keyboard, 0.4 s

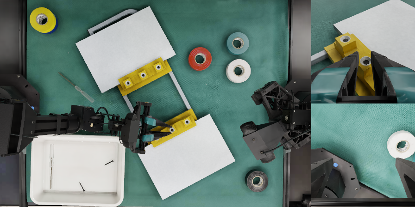R 286 665 -36, -6 100 -1, -55 -2 84, 70. L 51 817 -97, 96 25 -13, -13 0 -99, 14. Camera 884, 2 100 -2, 100 -2 0

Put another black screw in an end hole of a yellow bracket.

R> x1 L> a63 r14 s37 k13 q2 j25
